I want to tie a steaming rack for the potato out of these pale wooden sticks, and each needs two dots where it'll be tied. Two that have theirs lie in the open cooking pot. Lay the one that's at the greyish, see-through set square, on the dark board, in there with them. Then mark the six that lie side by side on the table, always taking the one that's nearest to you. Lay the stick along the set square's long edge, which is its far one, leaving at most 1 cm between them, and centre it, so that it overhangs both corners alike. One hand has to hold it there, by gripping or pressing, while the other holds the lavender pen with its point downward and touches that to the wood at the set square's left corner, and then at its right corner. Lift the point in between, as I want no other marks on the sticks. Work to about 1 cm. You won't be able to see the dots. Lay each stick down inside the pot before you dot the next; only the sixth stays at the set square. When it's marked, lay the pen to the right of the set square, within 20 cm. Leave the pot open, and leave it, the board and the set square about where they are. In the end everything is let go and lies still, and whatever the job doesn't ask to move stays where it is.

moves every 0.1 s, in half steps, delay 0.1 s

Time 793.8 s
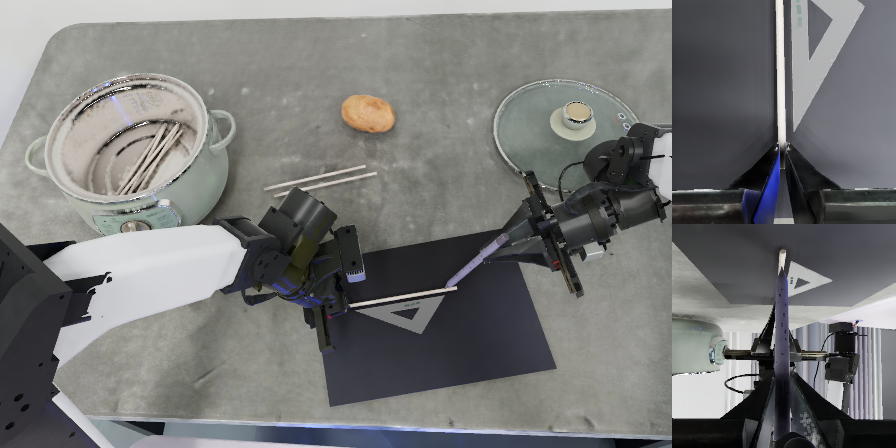C560 R537656328410542485516499401009 L493679320541591506514500401004

R500502500
R500504500
R500504500
hold
R500504500
R500504500
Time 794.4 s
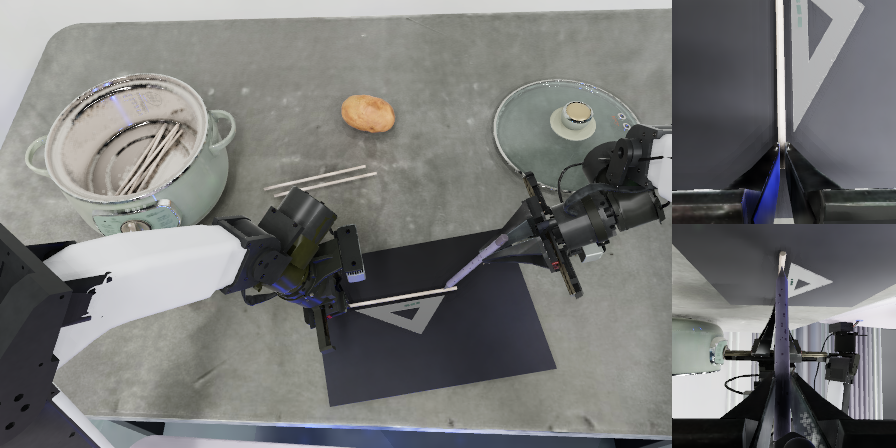C560 R537656328410541485516499401009 L493679320541591506514500401004

R500504500
R500504500
hold
R500504498
hold
R502504498
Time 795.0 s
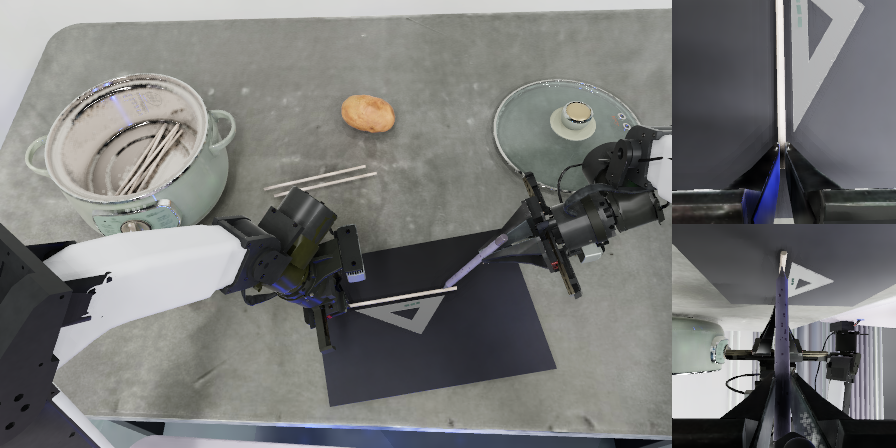C560 R537656328410541485516499401009 L493679320541591506514500401004

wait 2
R500492500
R500484500
R510472499
R518462501
R532454506 L500490500
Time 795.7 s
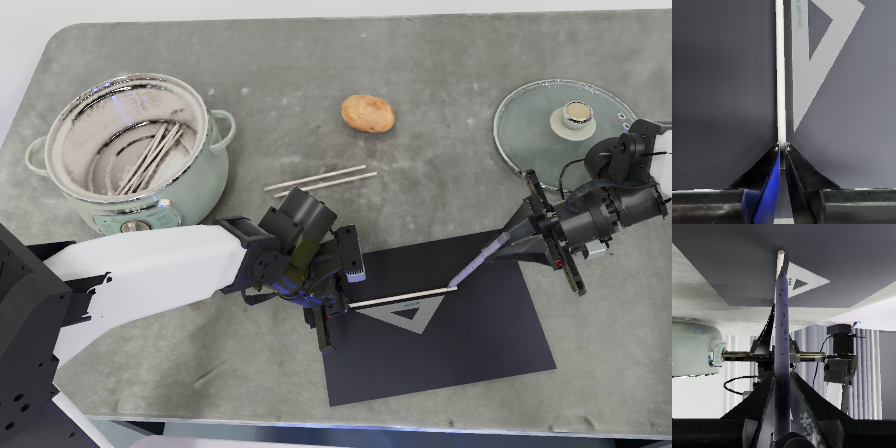C560 R539654328411544484517498401009 L493679320541591506514500401004

R545450507 L500480500
R538464503 L484462499498498502497
R524478498 L468450498498494502497
R508488499 L454446503498490502497
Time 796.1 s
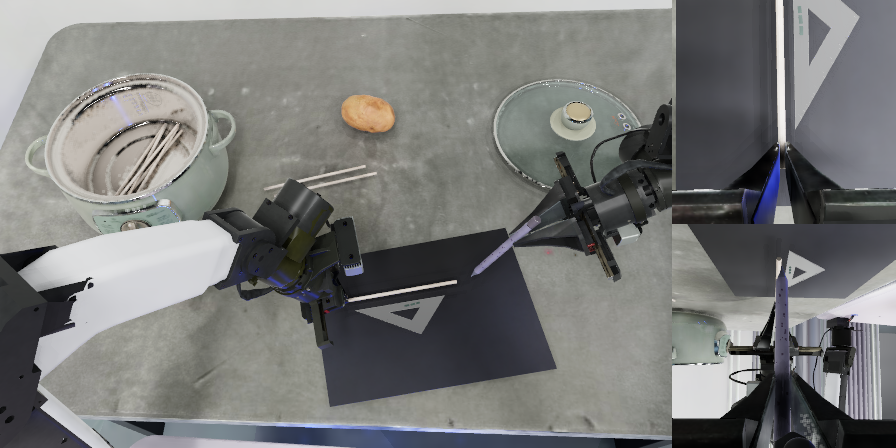C560 R546649329411544484517499401009 L490672321541591507517500401004

R502488502 L450448506498490502497
R498490502 L448448506496492502497
R498490502 L447450510496488502497
R498490502 L445452512496480502497
